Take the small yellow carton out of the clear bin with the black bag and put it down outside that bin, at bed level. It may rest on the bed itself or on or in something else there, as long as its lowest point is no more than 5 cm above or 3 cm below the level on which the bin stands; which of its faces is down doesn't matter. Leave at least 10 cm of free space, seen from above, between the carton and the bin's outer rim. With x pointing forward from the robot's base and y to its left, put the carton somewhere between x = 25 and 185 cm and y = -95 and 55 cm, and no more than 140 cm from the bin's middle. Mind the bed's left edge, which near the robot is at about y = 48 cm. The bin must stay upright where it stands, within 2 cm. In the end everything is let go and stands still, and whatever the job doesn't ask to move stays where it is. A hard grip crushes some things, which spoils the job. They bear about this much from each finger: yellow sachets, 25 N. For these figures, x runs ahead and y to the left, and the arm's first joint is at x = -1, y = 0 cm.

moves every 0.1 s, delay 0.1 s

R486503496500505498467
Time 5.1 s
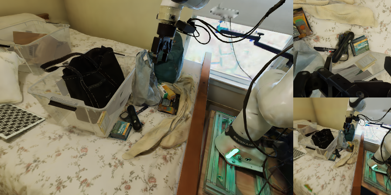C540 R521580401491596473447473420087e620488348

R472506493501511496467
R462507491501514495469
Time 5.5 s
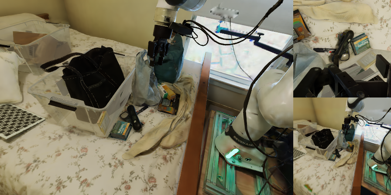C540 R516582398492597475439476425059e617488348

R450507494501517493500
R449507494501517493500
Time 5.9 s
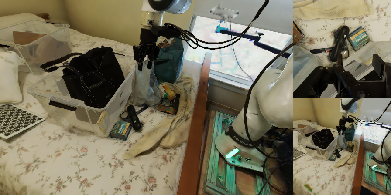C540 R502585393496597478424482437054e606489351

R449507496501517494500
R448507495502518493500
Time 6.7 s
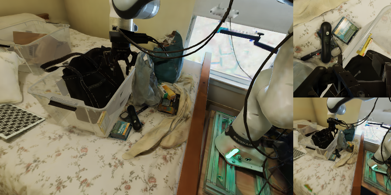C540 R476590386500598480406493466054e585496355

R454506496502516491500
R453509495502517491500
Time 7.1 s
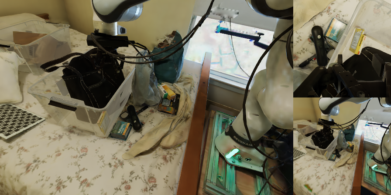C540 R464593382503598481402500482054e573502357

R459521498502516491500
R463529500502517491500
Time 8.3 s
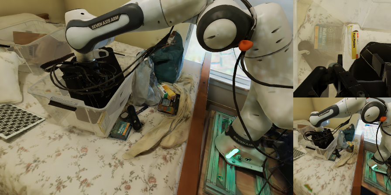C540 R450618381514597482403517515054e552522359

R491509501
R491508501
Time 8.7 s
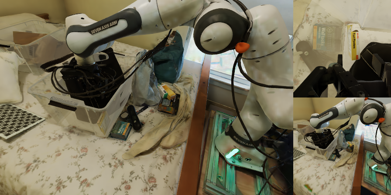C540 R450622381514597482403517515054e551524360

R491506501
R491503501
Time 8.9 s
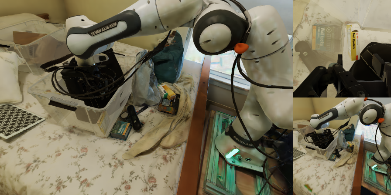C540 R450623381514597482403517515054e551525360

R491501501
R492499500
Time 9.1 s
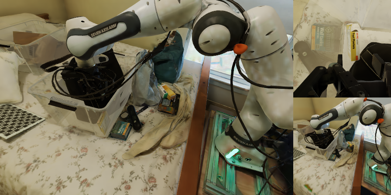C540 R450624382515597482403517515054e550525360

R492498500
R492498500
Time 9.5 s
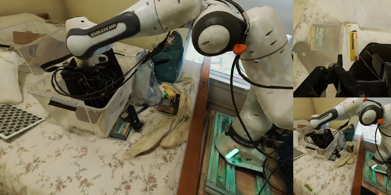C540 R449624381514597481403517516054e550525360

R496500501
hold
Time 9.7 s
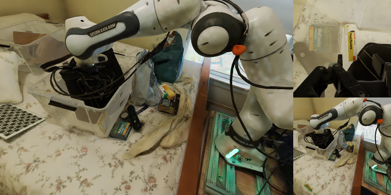C540 R448623382513597481403516516054e550526360

hold
hold
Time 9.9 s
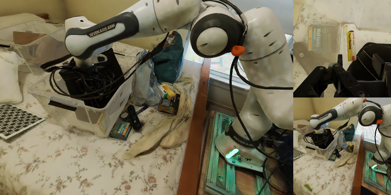C540 R447624382513597481403516517054e550526360

hold
R502499499
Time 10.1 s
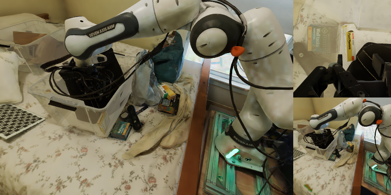C540 R447624382513597481403516517054e549527359

R502499499
R502499499
R502499499
R502499499
R502499499
R506513495499498500500
R509527492497496500500
R510533491496495501500
R510542491496493502500
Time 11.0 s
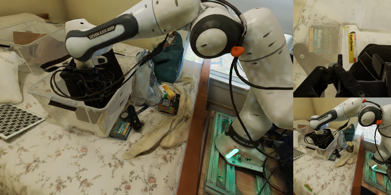C540 R449627380514597480403517516054e549527359

R509546491495492503500
R508540491495493503500
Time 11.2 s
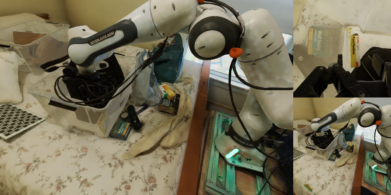C540 R450634379515596479402518512054e548528359

R506542493496495503500
R503541496497496503500
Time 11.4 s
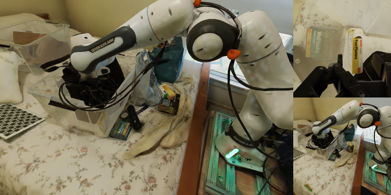C540 R451639378516596477402518510054e547530360

R502539497498497503500
R501535498499497503500
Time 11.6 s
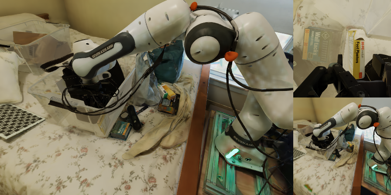C540 R452646377516596477402519509054e546532360

R500530499499498503500
R499524499499498503500
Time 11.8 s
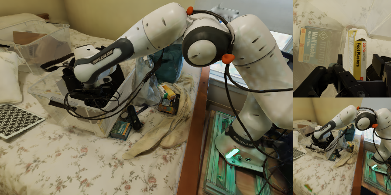C540 R453651377516596477402519509054e545534360

R498520500499498503500
R498517500499498503500
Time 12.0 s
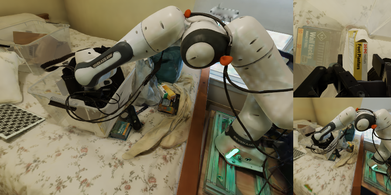C540 R453654377516596477402519509054e545535360

R498515501499498503500
R497514501499498503500
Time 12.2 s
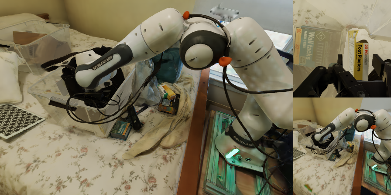C540 R453655377517596477402519509054e544536360

R497514501499498504500
R496515501499498504500
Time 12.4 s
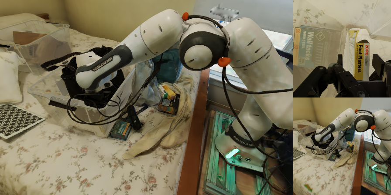C540 R453656377516596477402519509054e544537360

R497514501499498503500
R497511501499498503500
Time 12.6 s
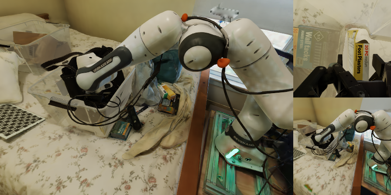C540 R453658377516596477402519509054e544538360

R497508501499498503500
R496505501499498503500
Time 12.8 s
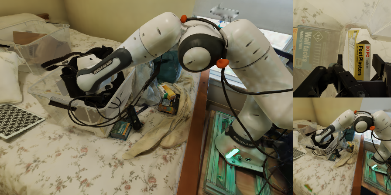C540 R453659377516596477402519509054e543538360

R496504501499498503500
R496503501499498503500
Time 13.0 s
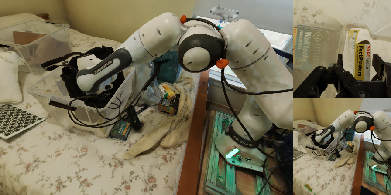C540 R453659377516596477402519509054e543538360

R496503501499498503500
R497503501499498503500
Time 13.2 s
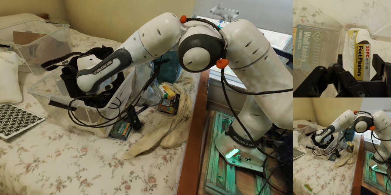C540 R453659377516596477402518508054e543538361

R498502501
hold
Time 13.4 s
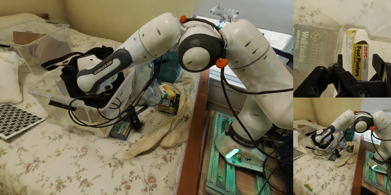C540 R452660377515596477402517507054e543538361

hold
hold
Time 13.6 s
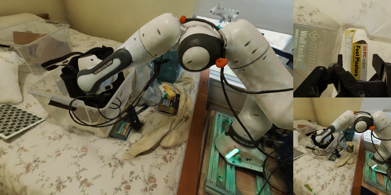C540 R452660377514596476402516507054e543539361

hold
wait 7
R501499500500500500468
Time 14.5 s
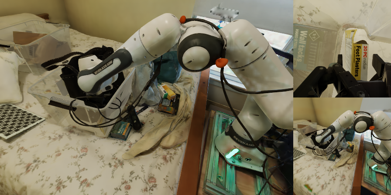C540 R452660377514596476402516507054e543539361

R501499500500500500468
R501499500500500500471
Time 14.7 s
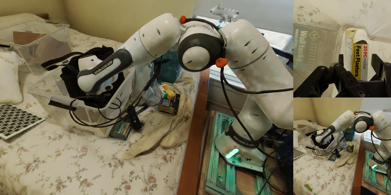C540 R452660377514596476402516507046e543539361

R501499500500500500481
R501498500500500500491
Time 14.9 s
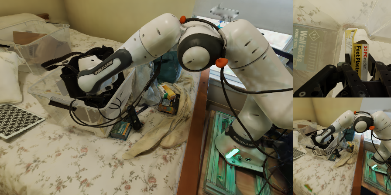C540 R452660377514596476402516507022e543539361

hold
hold
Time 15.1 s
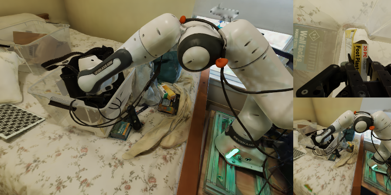C540 R452660377514596476402516507021e544539361

hold
hold
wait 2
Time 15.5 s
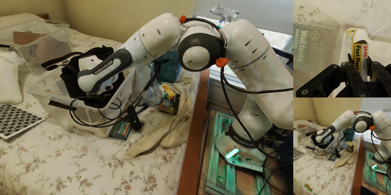C540 R452660377514596476402516507021e544538361

hold
R499491501
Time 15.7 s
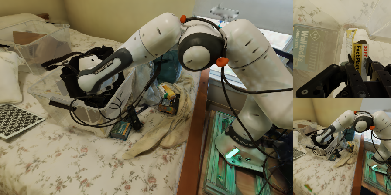C540 R452660377514596476402516507021e544538361

R500482501
R500471500
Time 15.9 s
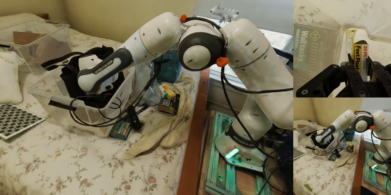C540 R452659377513596476401516507021e544538361

R501462500
R503448499
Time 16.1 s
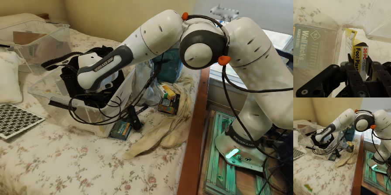C540 R451656377512596476401514507022e545536361

R505438499
R507432499500500497500
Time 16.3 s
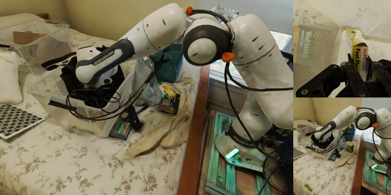C540 R450648377511596476401513507022e546532361

R508429499500501497500
R508430499501501496500
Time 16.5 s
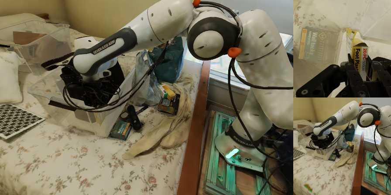C540 R450635377511596475401513506022e550526360

R508431499501502496500
R507433497501502496500
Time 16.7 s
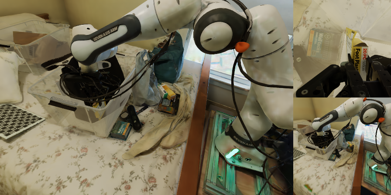C540 R451624377512596475401513506022e553522360

R506433497502502497500
R506433495502501497500
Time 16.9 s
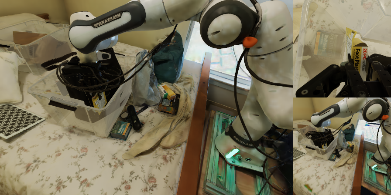C540 R452613377512596474401513506022e556518359

R507433493502501497500
R508433491502501496500
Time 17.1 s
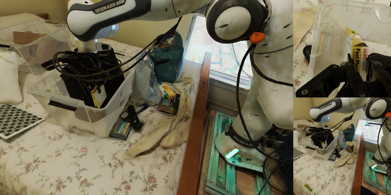C540 R453606376511596474401513505022e558515359

R508433490502502496500
R505454493502502497500
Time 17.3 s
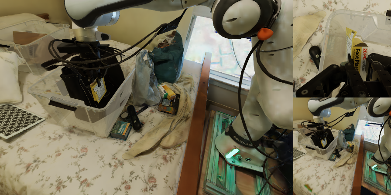C540 R455592374512596474401514505022e561512358

R502475497503502497500
R500493500503502497500
